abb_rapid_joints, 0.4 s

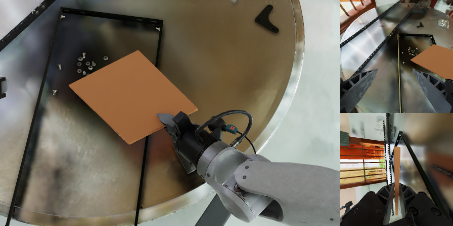R joints -67 -32 12 -119 139 -30 1, 367 -35 143, 74 54 -40, -33 -24 -91, 6. L joints 69 -16 -60 -110 -91 52 20, 460 297 217, 54 -16 -82, -26 -97 1, 83. Camera 91 -14 874, 36 -5 -93, -14 -99 0
T_ROB_R: MoveAbsJ [-67.2,-32.1,12.1,-119.5,138.7,-29.8,0.8], vmax, fine, tool0;
T_ROB_R: g_MoveTo 5.9;
T_ROB_L: MoveAbsJ [68.6,-15.7,-60.0,-110.3,-90.9,51.6,20.0], vmax, fine, tool0;
T_ROB_L: g_MoveTo 82.6;

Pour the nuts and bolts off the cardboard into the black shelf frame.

T_ROB_R: MoveAbsJ [-78.6,-35.0,11.7,-105.3,138.0,-28.1,30.7], vmax, fine, tool0;
T_ROB_R: g_MoveTo 0.0;
